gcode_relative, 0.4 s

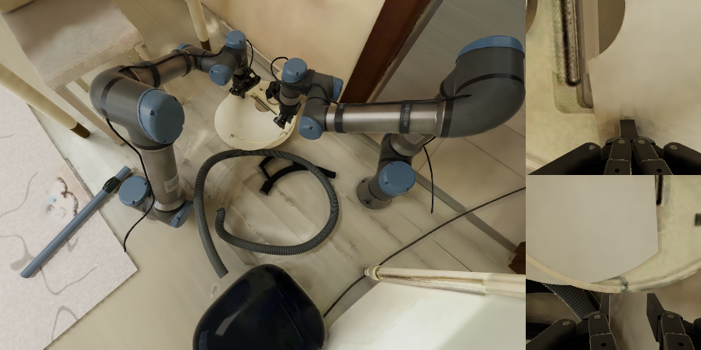R 286 -98 149, 0 2 -100, 65 -76 -2, 34. L 486 89 93, 0 2 -100, -65 76 1, 0. Camera -264 13 1038, 34 0 -94, -5 -100 -1

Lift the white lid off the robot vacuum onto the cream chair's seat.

T1 G91 G1 X0.0 Y0.0 Z0.0 A0.0 B0.0 C0.0 S34.1
T2 G91 G1 X-2.3 Y2.2 Z0.6 A0.0 B0.0 C0.0 S0.0
